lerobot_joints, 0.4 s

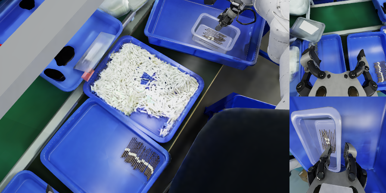R joints -31 -23 18 -17 7 -57 58, 318 -686 52, 25 24 -94, 4 -97 -24, 39. L joints 89 -85 -93 -127 78 -6 -63, 458 240 208, 82 -12 -56, -14 -99 2, 121. Camera 207 43 1021, 19 -28 -94, -83 -56 0
{"right_j1.pos": -30.5, "right_j2.pos": -23.2, "right_j3.pos": 17.8, "right_j4.pos": -16.9, "right_j5.pos": 6.7, "right_j6.pos": -56.7, "right_j7.pos": 58.1, "right_grip.pos": 32, "left_j1.pos": 89.4, "left_j2.pos": -85.3, "left_j3.pos": -93.0, "left_j4.pos": -126.9, "left_j5.pos": 78.2, "left_j6.pos": -6.0, "left_j7.pos": -62.7, "left_grip.pos": 100}

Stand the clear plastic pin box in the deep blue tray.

{"right_j1.pos": -27.8, "right_j2.pos": -14.5, "right_j3.pos": 19.3, "right_j4.pos": -29.5, "right_j5.pos": 9.9, "right_j6.pos": -51.4, "right_j7.pos": 64.9, "right_grip.pos": 35, "left_j1.pos": 89.4, "left_j2.pos": -85.3, "left_j3.pos": -93.0, "left_j4.pos": -126.9, "left_j5.pos": 78.2, "left_j6.pos": -6.0, "left_j7.pos": -62.7, "left_grip.pos": 100}
